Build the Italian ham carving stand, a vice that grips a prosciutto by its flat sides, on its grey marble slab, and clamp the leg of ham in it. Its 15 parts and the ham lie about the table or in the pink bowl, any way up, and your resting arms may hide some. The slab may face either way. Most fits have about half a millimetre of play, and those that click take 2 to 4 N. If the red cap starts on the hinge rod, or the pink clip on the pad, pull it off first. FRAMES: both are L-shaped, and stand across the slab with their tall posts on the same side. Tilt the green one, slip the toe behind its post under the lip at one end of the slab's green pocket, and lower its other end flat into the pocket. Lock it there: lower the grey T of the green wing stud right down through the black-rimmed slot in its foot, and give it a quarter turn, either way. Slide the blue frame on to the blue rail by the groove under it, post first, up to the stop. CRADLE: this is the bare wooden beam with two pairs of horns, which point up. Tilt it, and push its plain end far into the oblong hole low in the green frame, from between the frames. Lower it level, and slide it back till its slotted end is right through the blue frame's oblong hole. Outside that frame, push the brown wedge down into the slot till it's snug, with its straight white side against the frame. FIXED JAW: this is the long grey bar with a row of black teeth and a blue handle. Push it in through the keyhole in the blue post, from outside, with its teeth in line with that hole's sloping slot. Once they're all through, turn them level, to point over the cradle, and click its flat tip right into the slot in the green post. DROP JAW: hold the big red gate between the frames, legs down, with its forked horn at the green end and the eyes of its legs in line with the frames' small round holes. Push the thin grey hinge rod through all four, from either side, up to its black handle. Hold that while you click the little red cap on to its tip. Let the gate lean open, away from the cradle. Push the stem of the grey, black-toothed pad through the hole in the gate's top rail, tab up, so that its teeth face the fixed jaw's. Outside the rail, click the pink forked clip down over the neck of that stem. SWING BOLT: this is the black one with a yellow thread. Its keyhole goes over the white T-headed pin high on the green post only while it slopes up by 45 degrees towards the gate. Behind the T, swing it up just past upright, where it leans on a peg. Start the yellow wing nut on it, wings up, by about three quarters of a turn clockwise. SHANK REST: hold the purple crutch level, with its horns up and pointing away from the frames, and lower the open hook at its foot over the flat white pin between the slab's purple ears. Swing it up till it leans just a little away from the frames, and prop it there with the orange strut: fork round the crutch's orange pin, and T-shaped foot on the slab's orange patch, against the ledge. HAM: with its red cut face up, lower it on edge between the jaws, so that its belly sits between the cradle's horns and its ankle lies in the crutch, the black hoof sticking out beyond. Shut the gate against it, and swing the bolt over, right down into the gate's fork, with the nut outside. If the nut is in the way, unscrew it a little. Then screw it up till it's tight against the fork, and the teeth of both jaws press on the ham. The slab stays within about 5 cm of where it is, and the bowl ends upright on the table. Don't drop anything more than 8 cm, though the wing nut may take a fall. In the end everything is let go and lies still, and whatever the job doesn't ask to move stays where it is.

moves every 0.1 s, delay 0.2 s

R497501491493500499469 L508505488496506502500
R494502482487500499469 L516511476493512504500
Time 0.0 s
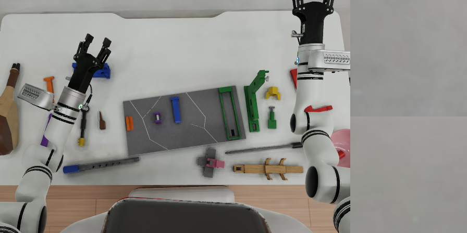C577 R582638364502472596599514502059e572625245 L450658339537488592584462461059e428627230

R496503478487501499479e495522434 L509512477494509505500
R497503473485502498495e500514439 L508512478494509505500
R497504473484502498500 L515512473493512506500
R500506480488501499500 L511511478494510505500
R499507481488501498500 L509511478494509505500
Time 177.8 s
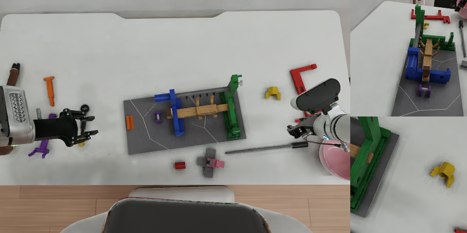C577 R586688287498597522587491549034e621586233 L447668283570569521528500404032e386591218

R522506505501508502500
R517506504500507502500
R517505505501507502500
R517505505501506501500
R512505503501505501500
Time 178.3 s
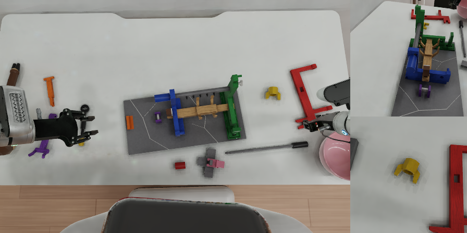C577 R599691291498597525594493534034e622586228 L447668283570569521528500404032e386591218

R509504503501504501500
R507504502500504501500
R507504501500504501500
R506503502
R505503502501502501500
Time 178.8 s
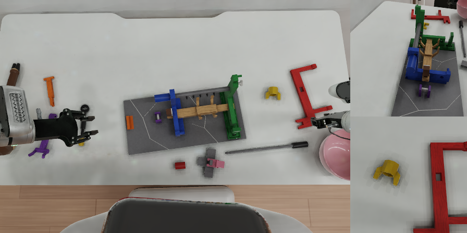C577 R605693293499597526596494526034e622587227 L447668283570569521528500404032e386591218

R506503502500503501500
R503502501
hold
R498500501
hold
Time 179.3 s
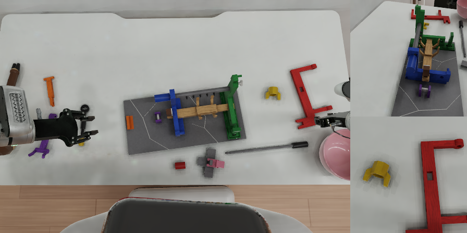C577 R608695293499596526597495523034e622588228 L447668283570569521528500404032e386591218

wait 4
R498508510
R497516519501500501500
R494520524
R494520521
R495513514
R496512510500500501500
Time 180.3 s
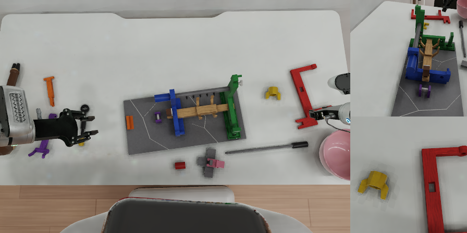C577 R607700301498596527597496523034e619593233 L447668283570569521528500404032e386591218

R499513508
R498513507
R498511506
R498508504
R498507503
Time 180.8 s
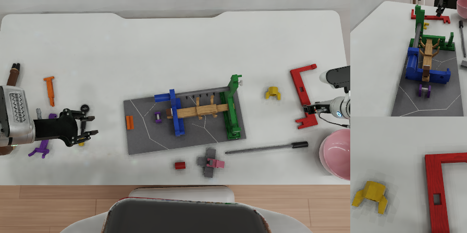C577 R606707306497596527597496523034e615598238 L447668283570569521528500404032e386591218

R499507502
R500506501
R500506501
R500507502
R499505502
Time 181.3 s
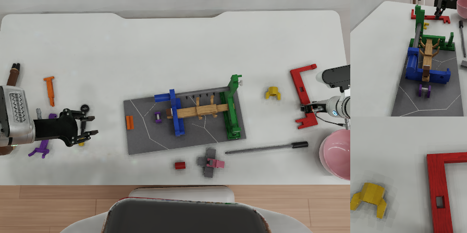C577 R606710307497596527597496523034e613601239 L447668283570569521528500404032e386591218

R499502501
hold
hold
hold
R500501500500500501466
R500501500500500501466
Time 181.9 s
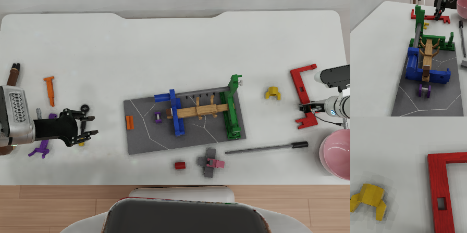C577 R605711307497596527597497523034e611602240 L447668283570569521528500404032e386591218

R500500500500500500477
R500500500500500500477
R500500499500499500477
hold
hold
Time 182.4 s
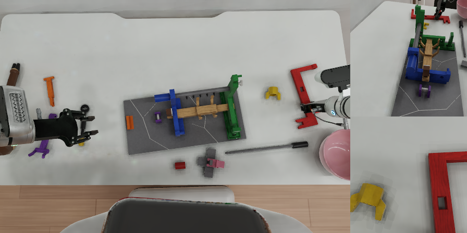C577 R605712307497596527597497523024e612602240 L447668283570569521528500404032e386591218

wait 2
R498485499 L507500499496498498495
R496470498500499501490 L515500497493495495495
R499462499500497500490 L520500496492494494500
R502475499 L514500497495496496500
R495477497500496500490 L513500497495496497500
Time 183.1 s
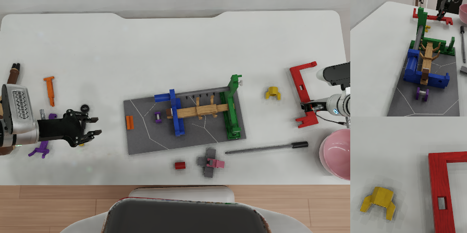C577 R603704307495596527597499524024e614598239 L451668282571567520533492406028e386591218

R487473493500494502490 L517500497493494496500
R485467493500494502490 L520500495492494495500
R492478495500496501490 L513500497495497497500
R489479494500495501490 L513500497495497497500
R484476491500493502490 L517500497492495495500
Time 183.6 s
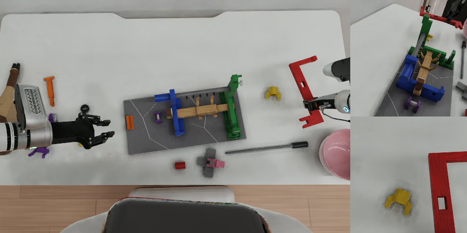C577 R598691305490596526595501531024e619589236 L458668281574564519541479411028e387593218

R479471491500492503490 L521500495492494494500
R488481493500495502490 L514500498495496497500
R487483492500494502490 L513500497494497497500
R481479489500492503490 L515501497492495496500
R475474489500490504490 L520500496492494495500
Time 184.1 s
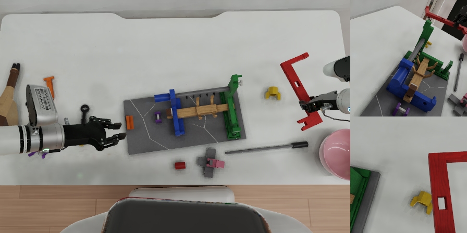C577 R590680301484595525591505541024e622582234 L466668279577561518546466418028e388595219

R485483493500494502490 L514499497495497496500
R484486491501493503490 L514499497495497497500
R477484488501490504490 L516501497492495496500
R471482486501490505490 L520500495491495495500
R482488491501493503490 L513500497494497497500
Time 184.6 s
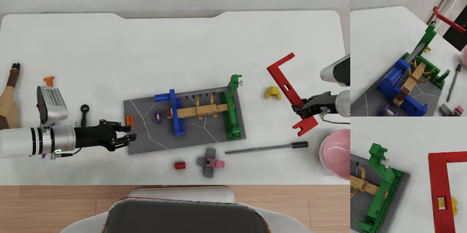C577 R579671296474594523583510555024e623578232 L473668278580558517550453427028e389597220

R481491489501492503490 L514499498495497497500
R475492486502490504490 L518500497492495495500
R468491484502489506490 L522500495491495495500
R468497484502489506490 L522500496490495495500
R466502484503488506490 L522499496490495495500
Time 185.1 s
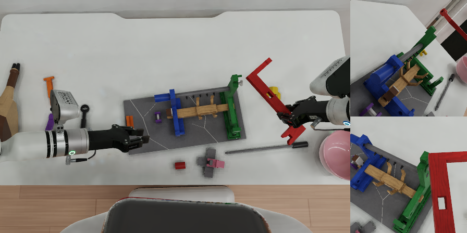C577 R567665290464591520572514568024e624577229 L481669276582554516552439439028e391600221

R468505484503488506490 L520499496490495495500
R471511484503490506490 L520499496491496495500
R472517485503491506490 L520500496491496495500
R471521483503490506490 L520500496491496495500
R480514490502494504490 L513501498494497497500
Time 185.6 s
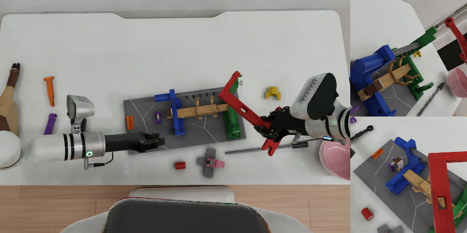C577 R552667282451586516555516582024e623583228 L491669274586550514550426456028e393603223

R482515491502494504490 L513500498494497497500
R479519490504492505490 L516501497491496497500
R475523485502492506490 L518500496490496496500
R482516490501495504490 L513499498494497497500
R491507497 L516500498493497496500
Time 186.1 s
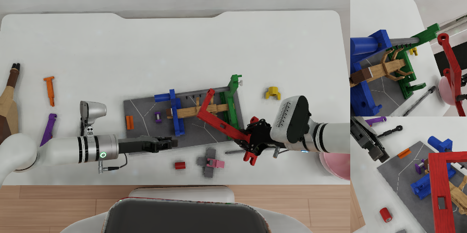C577 R540676276442580512540515590024e621593226 L499669273588546513548417471028e396606225

R498502501 L519501496490496496500
R500501501 L519501496490497496500
L511500498495498498500
L509500499496498498500
L509500498495498498500
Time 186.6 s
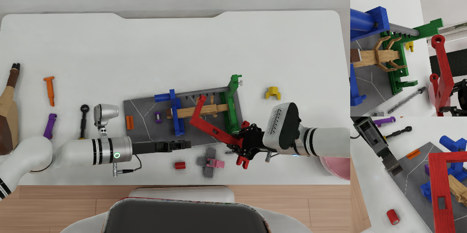C577 R537679274440579511537516591024e619597225 L507669271590542512544411486028e399609227

L510500497495498498500
L508501498496499498500
L508501498496499498500
L508501499495499498500
L508500498496498498500
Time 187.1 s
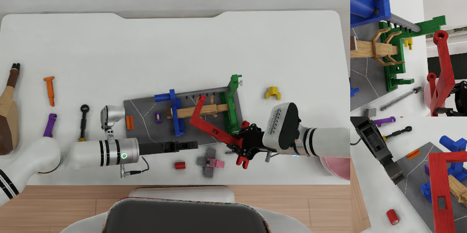C577 R537679274440579511537516591024e619598225 L511669270591540512541409494028e401611228

L505500499
L502500499
hold
hold
hold
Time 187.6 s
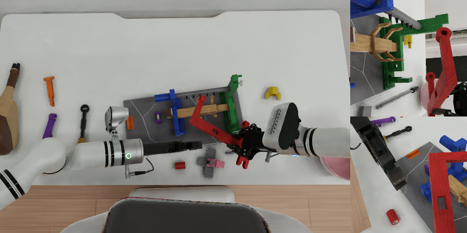C577 R537679274440579511537516591024e619598225 L513669270591539512539408499028e403613229

L509504505499501500500
L517508511
L522508513
L521508511
L514505507500501501500
L512505505
L512506504
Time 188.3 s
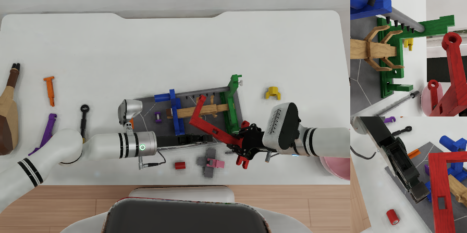C577 R537679274440579511537516591024e619598225 L521672275592539511539408500028e409616234

L512506503
L510505502
L506503501
L505503501
L505503501
